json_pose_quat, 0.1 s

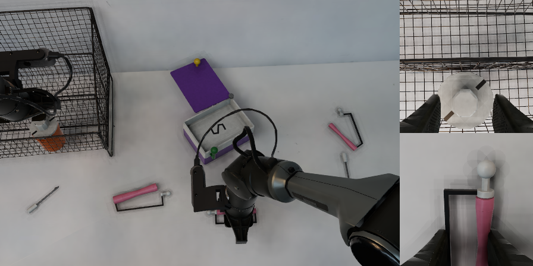R 246 -92 12, 0 1 -100, 100 -2 0, 28. L 428 292 161, 37 -1 -93, -1 -100 0, 36. Camera 10 -6 783, 49 -3 -87, -6 -100 0
{"right": {"position": [0.246, -0.092, 0.012], "rotation": [0.003, -0.715, -0.699, -0.005], "gripper": 0.028}, "left": {"position": [0.428, 0.292, 0.161], "rotation": [0.002, 0.982, -0.004, 0.188], "gripper": 0.036}}

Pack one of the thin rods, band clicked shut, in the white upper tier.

{"right": {"position": [0.246, -0.091, 0.015], "gripper": 0.019}, "left": {"rotation": [0.002, 0.982, -0.004, 0.189]}}
